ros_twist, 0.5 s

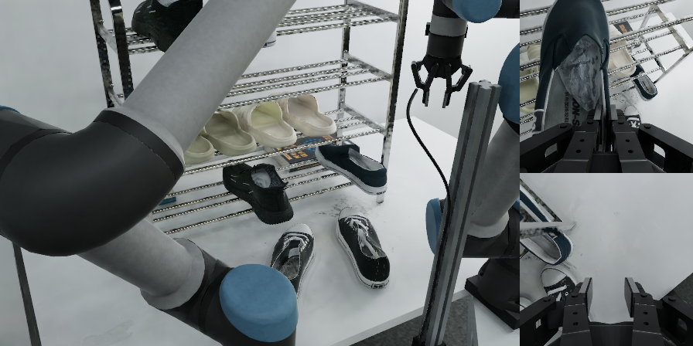R 325 -305 340, 0 -2 -100, -67 -75 1, 32. L 319 126 582, 48 -39 -79, -42 -89 18, 6. Camera -544 555 787, 79 -37 -49, -42 -91 0

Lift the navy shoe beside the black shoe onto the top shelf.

right_twist: {linear: {x: 0.000, y: 0.000, z: 0.000}, angular: {x: 0.00, y: 0.00, z: 0.00}}
right_gripper: {position: 0.032}
left_twist: {linear: {x: 0.164, y: 0.000, z: -0.018}, angular: {x: 0.01, y: -0.05, z: 0.54}}
left_gripper: {position: 0.000}
